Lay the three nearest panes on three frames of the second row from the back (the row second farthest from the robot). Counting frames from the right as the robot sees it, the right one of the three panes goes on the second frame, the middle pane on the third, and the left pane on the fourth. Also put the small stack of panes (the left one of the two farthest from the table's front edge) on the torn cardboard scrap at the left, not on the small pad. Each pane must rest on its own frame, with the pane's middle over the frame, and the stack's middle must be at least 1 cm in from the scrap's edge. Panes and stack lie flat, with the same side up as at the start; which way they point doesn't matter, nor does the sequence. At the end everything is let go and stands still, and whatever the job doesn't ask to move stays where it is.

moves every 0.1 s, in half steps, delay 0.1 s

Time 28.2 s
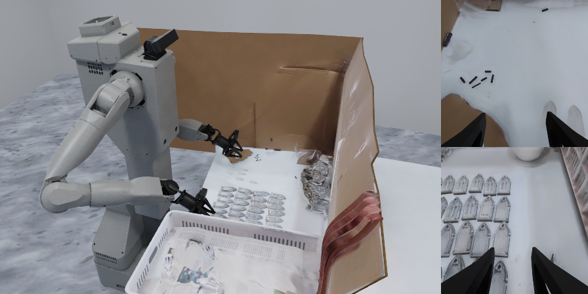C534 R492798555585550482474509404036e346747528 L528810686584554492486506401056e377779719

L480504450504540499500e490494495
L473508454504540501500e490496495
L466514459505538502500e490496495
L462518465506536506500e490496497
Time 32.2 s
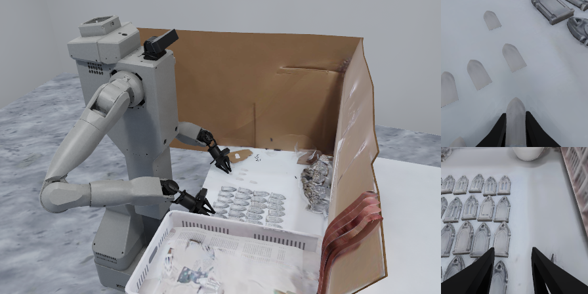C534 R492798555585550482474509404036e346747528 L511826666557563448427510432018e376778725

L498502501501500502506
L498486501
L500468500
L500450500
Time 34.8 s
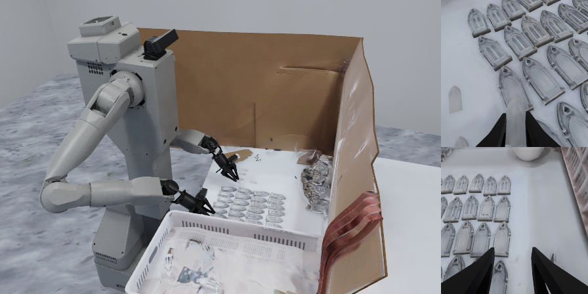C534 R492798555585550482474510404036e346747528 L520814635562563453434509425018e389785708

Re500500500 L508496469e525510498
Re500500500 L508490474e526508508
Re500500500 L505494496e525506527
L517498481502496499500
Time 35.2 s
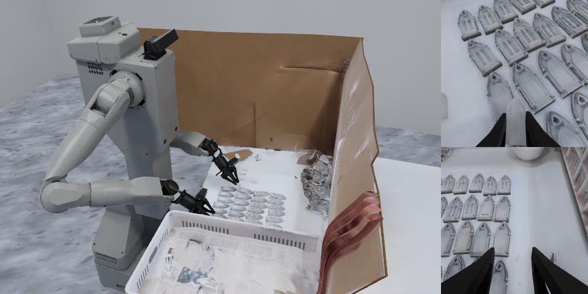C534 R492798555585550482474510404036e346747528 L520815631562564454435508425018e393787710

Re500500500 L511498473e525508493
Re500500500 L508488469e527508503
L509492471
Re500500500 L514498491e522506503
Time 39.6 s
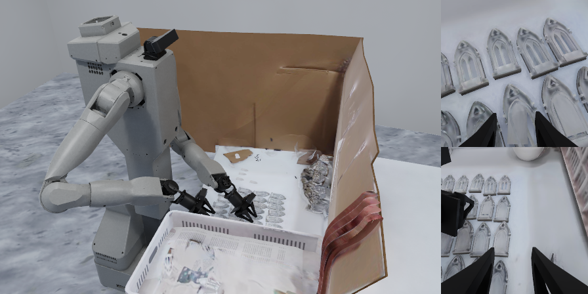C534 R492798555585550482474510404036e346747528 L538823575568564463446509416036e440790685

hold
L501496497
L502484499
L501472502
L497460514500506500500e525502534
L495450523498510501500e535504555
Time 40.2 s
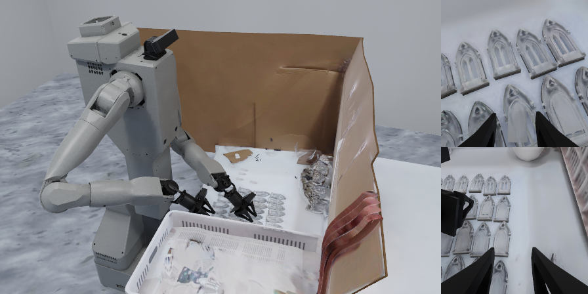C534 R492798555585550482474510404036e346747528 L537821575567564463445509417037e440790686

L502450540499514498500
L507450549501514497500
L500470530502508499500
L500490513
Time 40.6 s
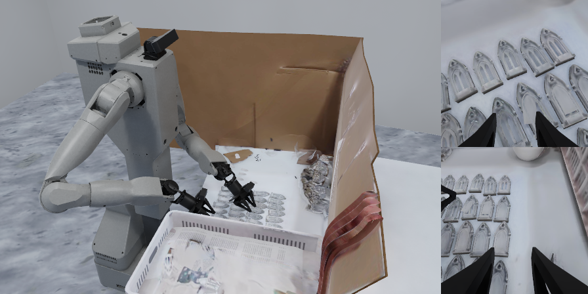C534 R492798555585550482474510404036e346747528 L537811582564564457438509422037e445790696

L496496495
L495498493
L497500497
hold
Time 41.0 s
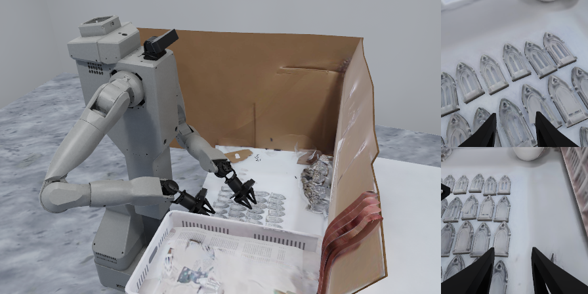C534 R492798555585550482474510404036e346747528 L537809583564564457438510422037e446790698

hold
Le499500503
L499498503498502501500e495502504
L499498509496502501500e488502507
L500500517494500502500e477504508
L502498523494498500500e470506511
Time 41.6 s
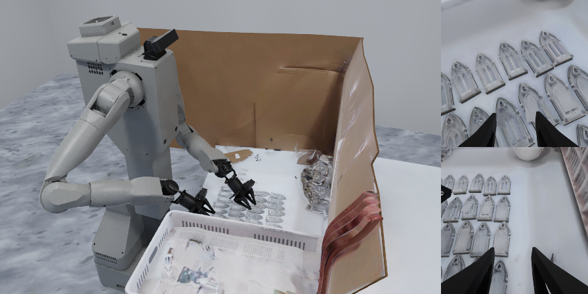C534 R492798555585550482474510404036e346747528 L537810583563564455437508423037e444791698

L499496528492500501500e464506513
L497498533491500503500e458506513
L498498543491500503500e452506515
L496500548492500501500e447506517
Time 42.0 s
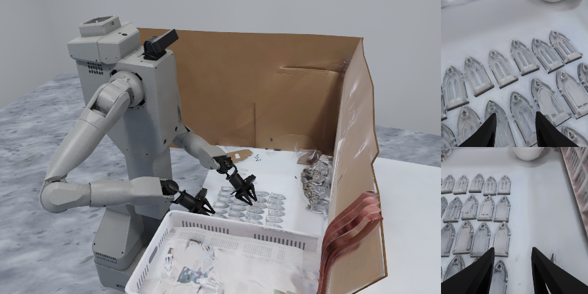C534 R492798555585550482474510404036e346747528 L538810590562562452437503422037e438792701

L495502557494500500500e443504518
L493506564494500502500e439502520
L492508573494498502500e435500521
L490508580e433498522
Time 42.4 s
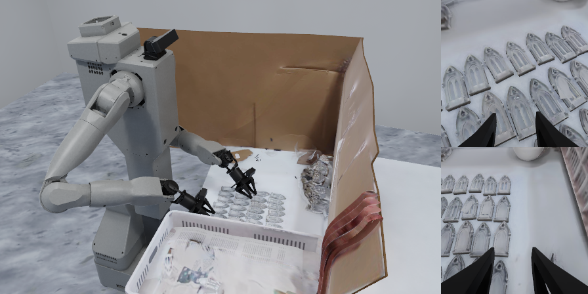C534 R492798555585550482474510404036e346747528 L538809602562560449437499422037e427792704

L486510586e432496522
L482514592e430494523
L479514597501500502500e430492523
L475516601503500503500e430488523
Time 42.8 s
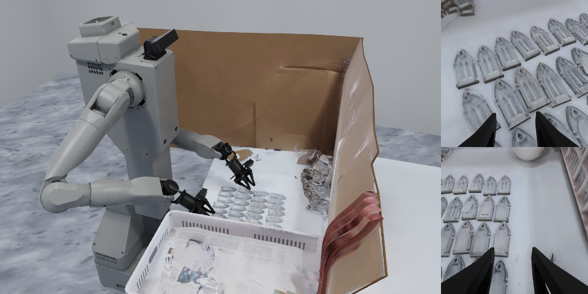C534 R492798555585550482474510404036e346747528 L537810617562559449437498422037e416792708

L471516604506500504500e430486523
L468516605508502504500e432484524
L466516606510500503500e432482524
L461516603512500504500e434480524
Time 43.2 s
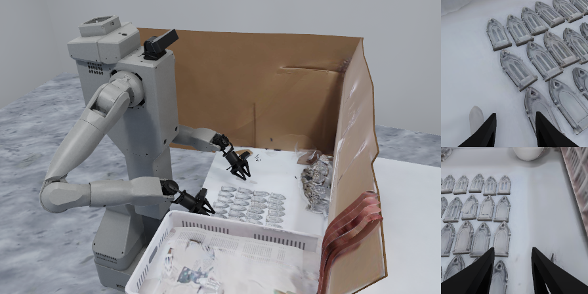C534 R492798555585550482474510404036e346747528 L533814641560563451436501423037e402789714

L457516598510502505500e436478523
L457514594510502505500e442478521
L457512592513502506500e445478520
L456508584513502506500e449478518
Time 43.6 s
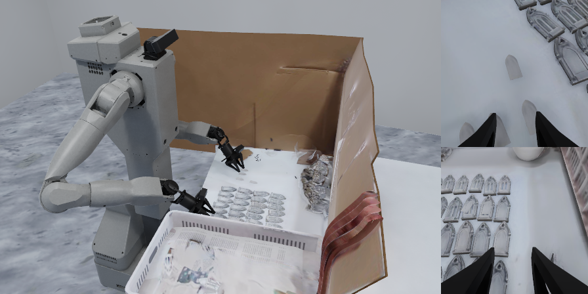C534 R492798555585550482474510404036e346747528 L525817661557569455435505424037e391785718

L461504576510500505500e455480516
L464504566510500505500e460480514
L467504556508500505500e468484511
L473502544508500504500e474486509
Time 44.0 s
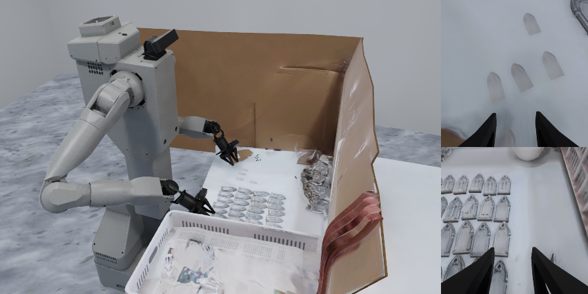C534 R492798555585550482474510404036e346747528 L518818675554574460434508425037e383782721

L480500533505502502500e481490507
L487498517e489494504
L496498508e496498499
hold
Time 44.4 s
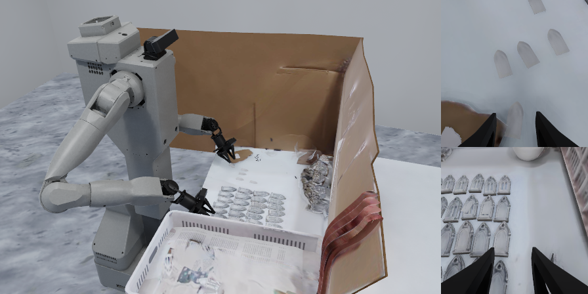C534 R492798555585550482474510404036e346747528 L515818681552576462433509426037e380780723

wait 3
L503508497502498499495
L506516494500500500495
L508518493
L507518495
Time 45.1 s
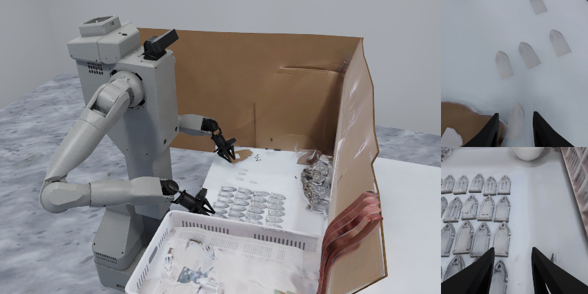C534 R492798555585550482474510404036e346747528 L515819681553576463434510426032e379780722

L506514494
L505514492
L504510494
L504512499
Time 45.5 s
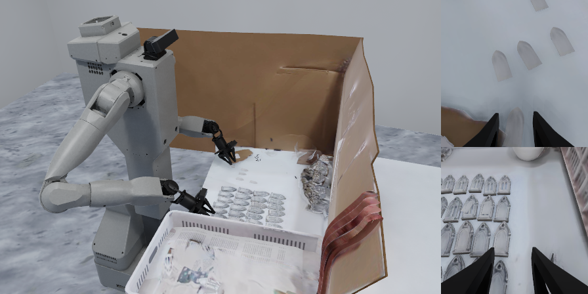C534 R492798555585550482474510404036e346747528 L516821680553576462433509426032e381781721

L502514499
L502512499
L501504497
hold
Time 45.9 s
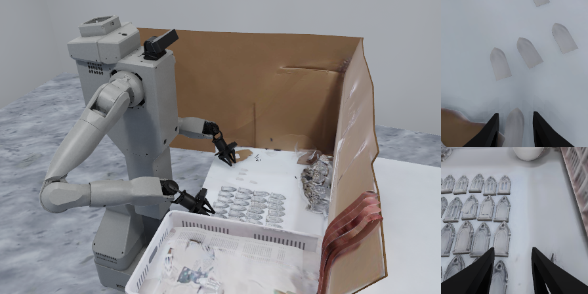C534 R492798555585550482474510404036e346747528 L516823680553576462433510426032e381781721

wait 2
L502504499
L502508499
L500512500
L500512500
L500510500
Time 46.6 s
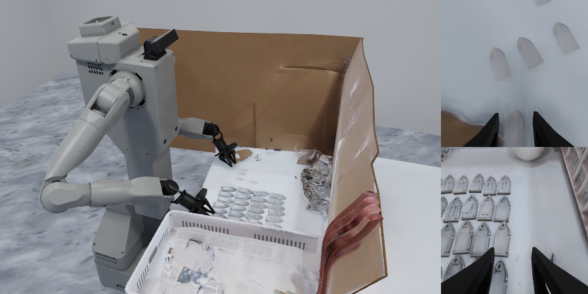C534 R492798555585550482474510404036e346747528 L517825680553576462433510426032e381781720

L500510500
L500510500
L500512500
L500508500501498502495
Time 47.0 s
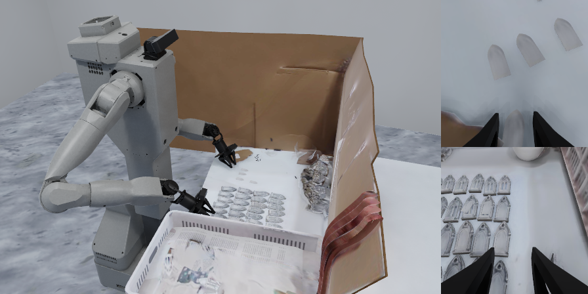C534 R492798555585550482474510404036e346747528 L517826680553576462433510426032e381781720

L500504500501498502495
L500502500500500500492e501500510
L500502500500500500492e502500512
L498504501501500502492
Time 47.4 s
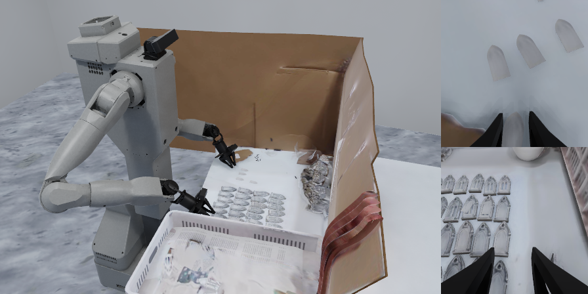C534 R492798555585550482474510404036e346747528 L517827679553576462434509426022e381781720

L499504504503500501492
L497504503500500500492
L497504503500500500495
L499504503501500502495
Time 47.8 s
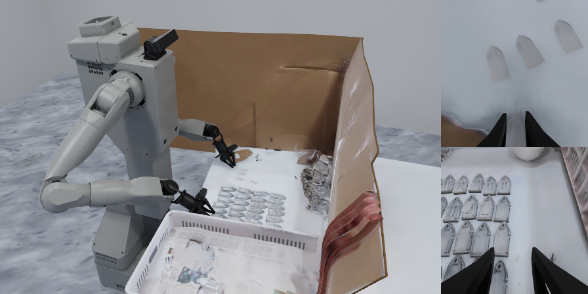C534 R492798555585550482474510404036e346747528 L517827679553576462434509426018e381781720

L497498499501500502506
L497494499
L494494494
L491494486
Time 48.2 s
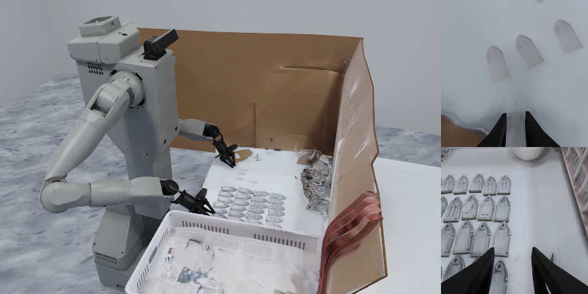C534 R492798555585550482474510404036e346747528 L517827679553576462434509425018e381781720

L489484483
L490476484
L491460486
L491448486
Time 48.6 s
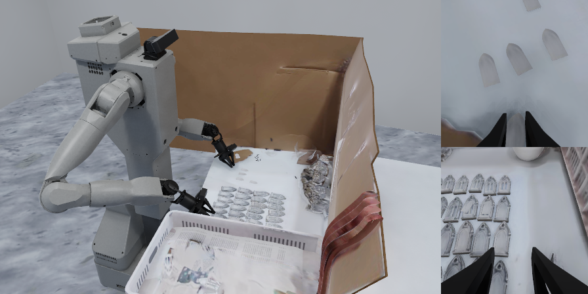C534 R492798555585550482474510404036e346747528 L515823676553576463434509425018e381781720

L495464491
L497488499
L497502503
L497504503
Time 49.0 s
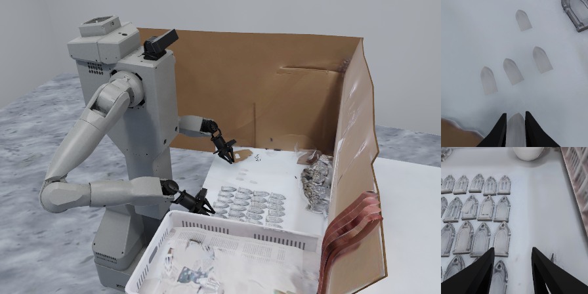C534 R492798555585550482474510404036e346747528 L515816673554575462434509425018e380781720

L497504503
L498504505
L498504505
L497504503
L497504503
L497504503
L499504503
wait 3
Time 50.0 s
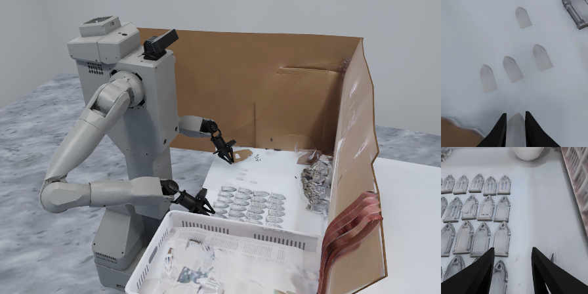C534 R492798555585550482474510404036e346747528 L515816674553576462434509425018e380781719

hold
L510498486496500495500
L519496470492500490500
L529494449488498485500
L535490432484498485500
L528490447488498490500
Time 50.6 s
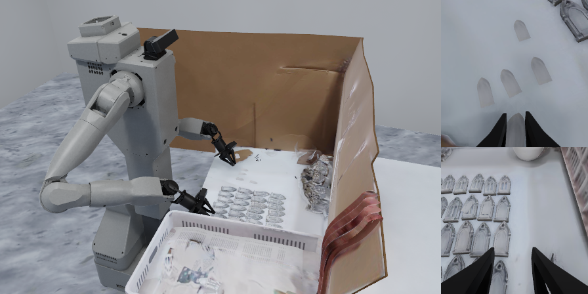C534 R492798555585550482474510404036e346747528 L518817668558570459435511425017e380781716

L527490450490498491500e519510487
L532490442490498489500e523512492
L529494439490500489500
L533492437492498488500
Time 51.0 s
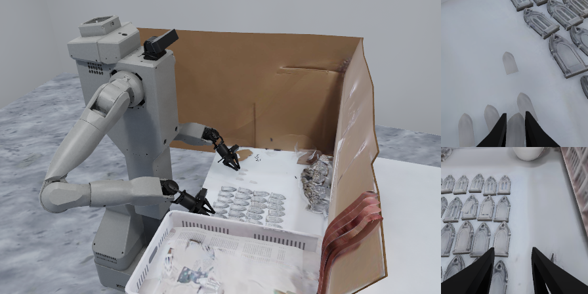C534 R492798555585550482474510404036e346747528 L523816657564563455436510423017e384783711

L531490432490496491500e529512481
L527492433491496493500e534514494
L528490437495498493500
L532494442498496494500
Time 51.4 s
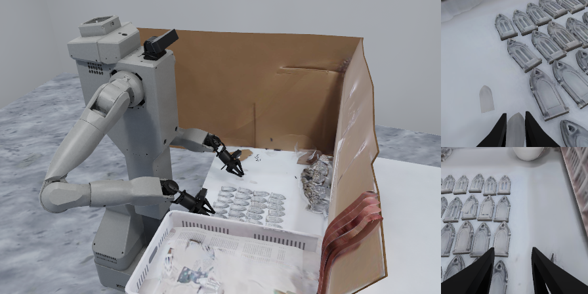C534 R492798555585550482474510404036e346747528 L527814644567557452438508422017e388785706

L526492436496498495500e538514482
Re498500501 L515490454e534512511
L516492460
Re498500501 L519500489e530510513
